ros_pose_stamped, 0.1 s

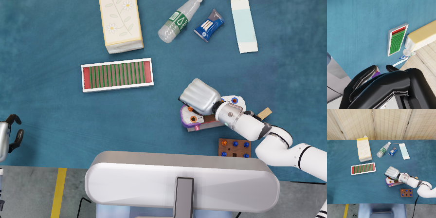R 407 -80 114, -34 26 -90, 61 80 1, 13, tips -20 104 108, -41 117 136, -43 79 92, -54 79 74, -68 84 61. L 320 420 187, 42 -61 -67, 88 9 47, 15, tips 28 98 113, 53 114 133, 49 78 87, 63 78 74, 72 83 55. Camera 209 1 1117, 19 1 -98, 3 -100 0
right_pose: {position: {x: 0.4071, y: -0.0804, z: 0.1136}, orientation: {x: -0.312, y: -0.925, z: -0.073, w: 0.207}}
right_gripper: {position: 0.0135}
right_thumb: {thumb_x: -0.0201, thumb_y: 0.1045, thumb_z: 0.1075}
right_index: {index_x: -0.0413, index_y: 0.1175, index_z: 0.1358}
right_middle: {middle_x: -0.0427, middle_y: 0.0793, middle_z: 0.0924}
right_ring: {ring_x: -0.0543, ring_y: 0.0789, ring_z: 0.0742}
right_little: {little_x: -0.0684, little_y: 0.0842, little_z: 0.0614}
left_pose: {position: {x: 0.3202, y: 0.4196, z: 0.1866}, orientation: {x: 0.671, y: 0.621, z: -0.056, w: 0.401}}
left_gripper: {position: 0.0151}
left_thumb: {thumb_x: 0.0281, thumb_y: 0.0980, thumb_z: 0.1134}
left_index: {index_x: 0.0528, index_y: 0.1139, index_z: 0.1328}
left_middle: {middle_x: 0.0494, middle_y: 0.0780, middle_z: 0.0866}
left_ring: {ring_x: 0.0633, ring_y: 0.0782, ring_z: 0.0739}
left_little: {little_x: 0.0722, little_y: 0.0835, little_z: 0.0546}

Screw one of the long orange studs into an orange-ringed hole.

right_pose: {position: {x: 0.4052, y: -0.0812, z: 0.1131}, orientation: {x: -0.375, y: -0.894, z: -0.094, w: 0.227}}
right_gripper: {position: 0.0103}
left_pose: {position: {x: 0.3203, y: 0.4194, z: 0.1867}, orientation: {x: 0.671, y: 0.621, z: -0.056, w: 0.401}}
left_gripper: {position: 0.0180}
left_thumb: {thumb_x: 0.0277, thumb_y: 0.0985, thumb_z: 0.1126}
left_index: {index_x: 0.0527, index_y: 0.1135, index_z: 0.1326}
left_ring: {ring_x: 0.0632, ring_y: 0.0782, ring_z: 0.0738}
